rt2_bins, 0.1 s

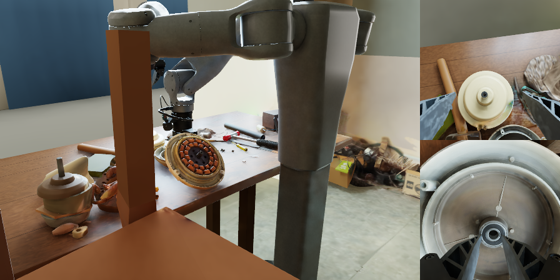R 379 144 32, 0 1 -100, 100 -8 0, 23. L 550 189 253, 53 -9 -84, -18 -98 0, 83. Camera -473 791 418, 71 -64 -30, -67 -74 0

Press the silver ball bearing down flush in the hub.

0 129 126 140 136 128 129 61 128 128 128 128 128 128 0
